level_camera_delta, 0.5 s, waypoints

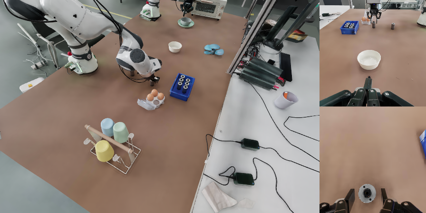R -12 721 729, 20 87 45, 91 0 -41, 51. L 254 567 1428, -31 50 -81, -93 0 36, 0. Camera 769, 5 82 58, 100 -6 0

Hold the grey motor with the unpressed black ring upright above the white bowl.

R499500500500500500460 L500500500500500500501
